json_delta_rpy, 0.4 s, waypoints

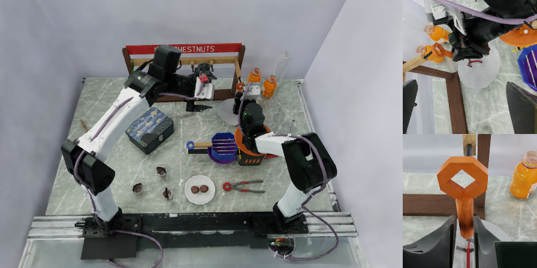R 470 -175 191, 100 5 -2, 5 -100 0, 14. L 343 -45 356, 10 -92 -37, -81 14 -57, 88. Camera -175 17 953, 52 -4 -85, -2 -100 3

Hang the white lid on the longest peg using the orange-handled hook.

{"right": {"position": {"x": 19.7, "y": -0.9, "z": 0.9}, "rotation": {"roll": 0.3, "pitch": -0.9, "yaw": 0.0}, "grip": 0.00}}
